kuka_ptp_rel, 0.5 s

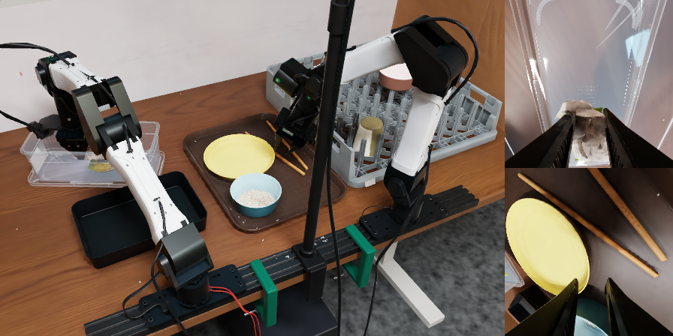R joints 27 87 50 -31 -8 71, 283 -90 71, 26 28 -92, -64 -66 -38, 28. L joints 13 148 141 -79 1 -55, 502 366 59, 8 2 -100, 92 -39 7, 28. Camera -550 377 811, 69 -32 -64, -42 -91 0

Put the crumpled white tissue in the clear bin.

R: PTP_REL {A1 0.13, A2 0.33, A3 -0.24, A4 0.39, A5 0.05, A6 0.15}
R: GRIP(28.2)
L: GRIP(25.5)
